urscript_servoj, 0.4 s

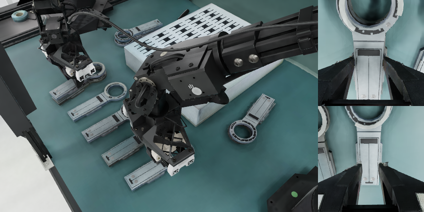R joints 29 3 32 -1 54 123, -153 -180 63, 0 0 -100, -7 -100 0, 17. L joints -27 15 22 0 53 -127, -174 131 29, 0 1 -100, 16 -99 -1, 32. Camera -301 -386 510, 39 51 -77, 79 -62 -1
servoj([0.5065, 0.0554, 0.5646, -0.0151, 0.9498, 2.1517]) # right
rq_move(190) # right
servoj([-0.4748, 0.2650, 0.3890, 0.0072, 0.9174, -2.2173]) # left
rq_move(133) # left

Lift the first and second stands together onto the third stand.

rq_move(193) # right
servoj([-0.4748, 0.2650, 0.3871, 0.0079, 0.9195, -2.2135]) # left
rq_move(62) # left
